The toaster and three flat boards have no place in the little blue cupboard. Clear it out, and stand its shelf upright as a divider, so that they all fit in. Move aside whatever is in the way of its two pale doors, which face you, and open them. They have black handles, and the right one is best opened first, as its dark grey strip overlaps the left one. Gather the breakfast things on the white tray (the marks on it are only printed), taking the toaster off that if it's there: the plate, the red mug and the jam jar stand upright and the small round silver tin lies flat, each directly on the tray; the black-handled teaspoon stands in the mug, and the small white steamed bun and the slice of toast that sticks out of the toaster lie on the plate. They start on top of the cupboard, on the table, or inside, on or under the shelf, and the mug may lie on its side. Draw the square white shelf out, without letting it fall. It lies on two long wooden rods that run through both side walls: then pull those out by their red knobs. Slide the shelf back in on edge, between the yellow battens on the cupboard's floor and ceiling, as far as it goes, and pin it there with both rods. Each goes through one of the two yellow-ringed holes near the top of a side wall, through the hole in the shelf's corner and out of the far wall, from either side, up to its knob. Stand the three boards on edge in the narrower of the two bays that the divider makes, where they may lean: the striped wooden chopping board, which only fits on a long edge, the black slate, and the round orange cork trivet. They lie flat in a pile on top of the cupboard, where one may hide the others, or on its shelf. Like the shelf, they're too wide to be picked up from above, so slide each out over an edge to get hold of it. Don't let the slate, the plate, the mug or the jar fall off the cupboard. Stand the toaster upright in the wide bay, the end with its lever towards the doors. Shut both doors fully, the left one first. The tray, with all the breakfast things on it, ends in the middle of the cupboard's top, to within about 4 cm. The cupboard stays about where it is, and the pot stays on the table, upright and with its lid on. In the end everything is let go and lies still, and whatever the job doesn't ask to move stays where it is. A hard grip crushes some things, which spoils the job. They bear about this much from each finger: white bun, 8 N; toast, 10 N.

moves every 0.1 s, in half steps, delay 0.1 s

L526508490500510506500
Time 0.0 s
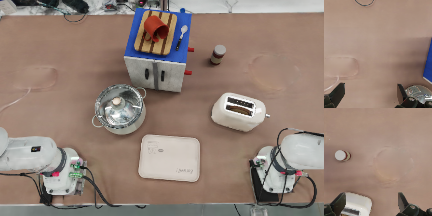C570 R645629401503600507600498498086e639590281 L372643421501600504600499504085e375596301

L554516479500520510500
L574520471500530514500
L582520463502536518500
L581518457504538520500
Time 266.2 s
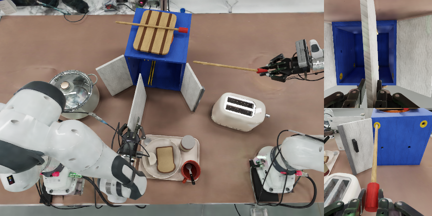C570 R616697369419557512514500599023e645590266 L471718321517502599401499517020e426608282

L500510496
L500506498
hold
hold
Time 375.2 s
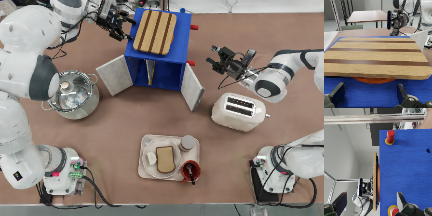C570 R552684386420500560500600500082e636590281 L471686416590542488487501401085e406609315

L514510496
L522510494
L528510492
L532510492
L534510490
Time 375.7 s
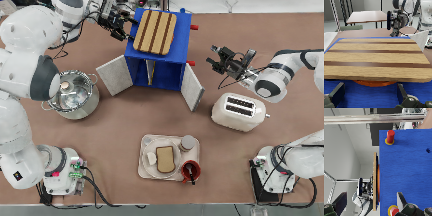C570 R552684386420500560500600500082e636590281 L474686416590541488486502401085e407609315

L534510490
L534510490
L536510490
L540510488
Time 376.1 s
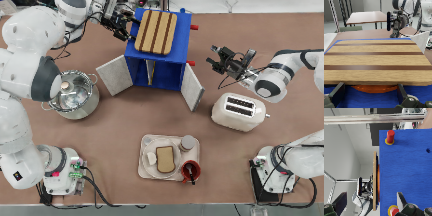C570 R552684386420500560500600500082e636590281 L477686416590541488486502401085e408610315

L542510488
L542510488496498504500
L542510486496498504500
L544510487494498504500
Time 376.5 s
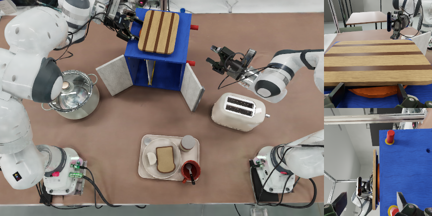C570 R552684386420500560500600500082e636590281 L481686416590541488486503401085e409610315

L544510487494498504500
L544510487494498504500
L544510487496498504500
L544510487496498504500
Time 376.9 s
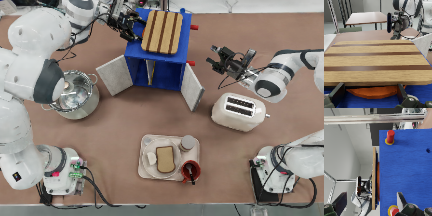C570 R552684386420500560500600500082e636590281 L485686415591541488486502401085e410611315

L544510487496498504500
L542510486496498504500
L538510488496498506500
L536510488496498506500
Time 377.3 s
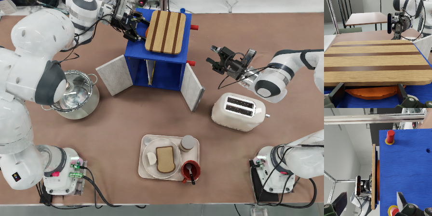C570 R552684386420500560500600500082e636590281 L488686415591540488486502401085e411611315

L536510488496498506500
L534510488496498504500
L528510488496498504500
L522510488496498504500
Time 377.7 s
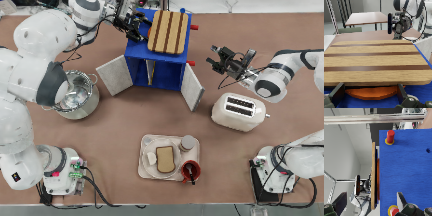C570 R552684386420500560500600500082e636590281 L491686414591540488485502401085e412611314

L518510488496498506500
L518510490496498506500
L518510490496498506500
L518510490496498506500
L516510490496498504500
L516510488496498504500
L524510488496498504500
L532510486496498504500
L540510486496498504500
L546510485496498506500
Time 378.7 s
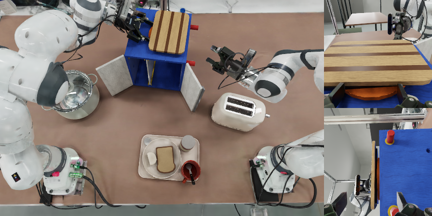C570 R552684386420500560500600500082e636590281 L492686414591540488486502401085e412612314

L546510485496498506500
L546510485496498506500
L544510485496498506500
L544510485496498504500
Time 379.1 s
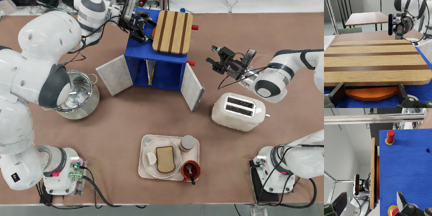C570 R552684386420500560500600500082e636590281 L497686414591541488486503401085e414612314

L544510485494498504500
L544512485494498504500
L544512485494498506500
L544510485496498506500
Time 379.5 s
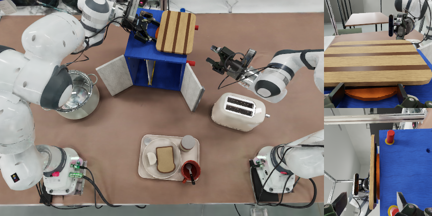C570 R552684386420500560500600500082e636590281 L501686413591540488486502401085e415613314

L544510483496498506500
L546510483496498506500
L544510483496498504500
L544512483496500504500
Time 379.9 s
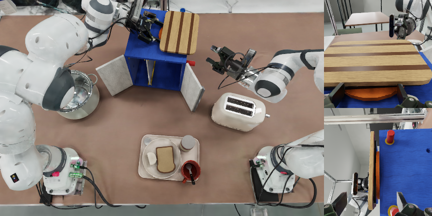C570 R552684386420500560500600500082e636590281 L505686413591541488486503401085e416614313

L542512482494500504500
L540512484494498506500
L536512484496498506500
L536512484496498506500
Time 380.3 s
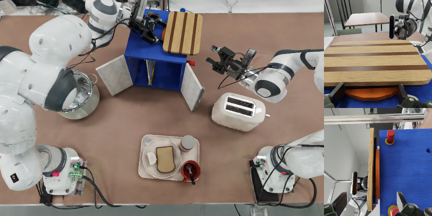C570 R552684386420500560500600500082e636590281 L508686412591540488486502401085e418615314

L536512484496498506500
L534512484496498506500
L530512484496500506500
L524512484496500506500
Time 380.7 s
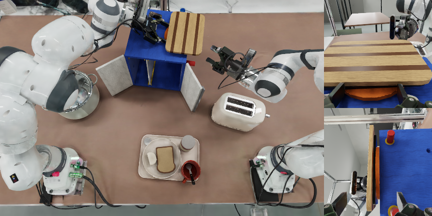C570 R552684386420500560500600500082e636590281 L511686412591540488486502401085e419615313

L520512486496498504500
L516512486496498504500
L516512486496498506500
L516512486496498506500
L516512486496498506500
L516512486496498506500
R496500508 L498486488496498506500
R490498516 L482462490496498506500
R486498522 L464438492496498506500
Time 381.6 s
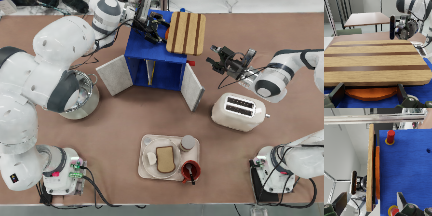C570 R552683387420500560500600500082e636590281 L511686412591541488486502401085e419615313

R486500520 L462432492496500504500
R482504524 L444424473492494508500
R480510526 L431424449488488510500
R478512530 L423426433486482512500
